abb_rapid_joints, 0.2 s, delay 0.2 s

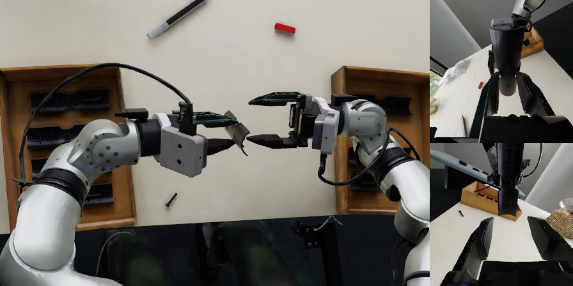R joints -62 -35 90 52 75 -62 63, 292 0 112, -2 100 -2, 89 3 45, 50. L joints -73 71 -100 10 -56 -58 -32, 269 50 151, 10 -98 -17, -88 -1 -47, 24. Camera 161 223 847, 13 -21 -97, -2 -98 21
T_ROB_R: MoveAbsJ [-61.9,-34.9,89.8,51.6,74.8,-61.9,62.5], vmax, fine, tool0;
T_ROB_R: g_MoveTo 49.9;
T_ROB_L: MoveAbsJ [-72.7,71.4,-99.6,10.2,-55.7,-58.5,-31.7], vmax, fine, tool0;
T_ROB_L: g_MoveTo 24.0;

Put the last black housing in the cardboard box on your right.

T_ROB_R: MoveAbsJ [-62.1,-34.6,89.6,51.3,75.0,-61.8,62.2], vmax, fine, tool0;
T_ROB_R: g_MoveTo 50.0;
T_ROB_L: MoveAbsJ [-73.1,71.6,-99.4,10.1,-56.4,-58.3,-31.9], vmax, fine, tool0;
T_ROB_L: g_MoveTo 13.2;
